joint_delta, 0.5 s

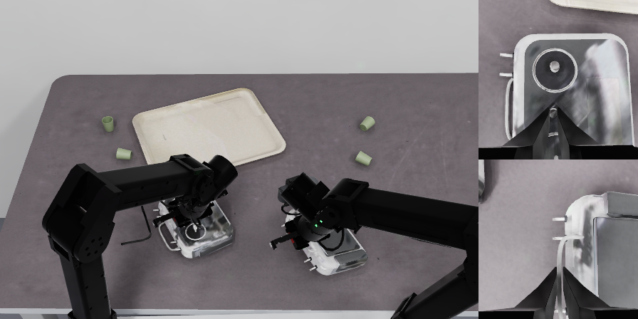R joints 49 76 49 -41 11 22, 217 -106 79, 37 17 -91, 41 -91 0, 6. L joints -42 97 64 -47 -24 -67, 294 138 58, 39 21 -90, 46 -89 0, 8. Camera -392 40 979, 68 -2 -73, -2 -100 0

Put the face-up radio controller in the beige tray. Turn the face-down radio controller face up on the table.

R465481502496456480494 L508480555434503509492
